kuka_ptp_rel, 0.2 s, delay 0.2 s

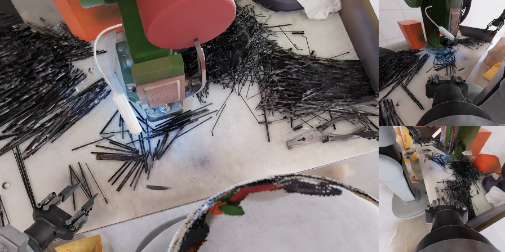R joints -129 35 85 118 17 -5 -67, 235 -365 102, 24 49 -83, 94 -33 8, 61. L joints 119 -61 -62 -133 -11 21 50, 241 219 73, 51 -54 -67, -72 -69 0, 42. Camera 89 37 943, 26 -7 -96, -26 -97 0

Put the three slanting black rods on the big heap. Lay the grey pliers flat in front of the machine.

R: PTP_REL {A1 -1.88, A2 -1.54, A3 1.08, A4 -0.06, A5 0.23, A6 0.10, A7 0.12}
R: GRIP(59.5)
L: PTP_REL {A1 -0.03, A2 0.19, A3 0.43, A4 0.00, A5 0.29, A6 -0.26, A7 0.01}
L: GRIP(40.6)
